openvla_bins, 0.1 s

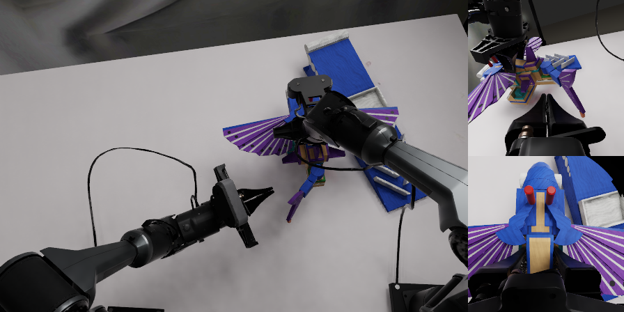R 161 -53 775, 6 2 100, 99 -12 -5, 31. L 63 72 729, 87 -32 39, 39 92 -11, 0. Camera 843, -10 -41 -91

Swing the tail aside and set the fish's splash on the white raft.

128 128 128 127 128 127 0 130 129 130 127 128 128 0
